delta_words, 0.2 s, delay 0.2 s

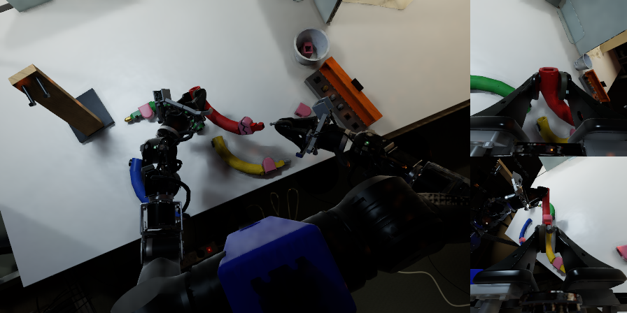R 109 741 194, -87 32 37, 48 57 66, 12. L -99 789 284, 34 44 83, 83 -56 -4, 30. Camera 919, 0 99 16, 100 0 0

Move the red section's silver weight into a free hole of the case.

R right 4 up 1 near 3 tipaway 0 close 12 L tipaway 0 close 30
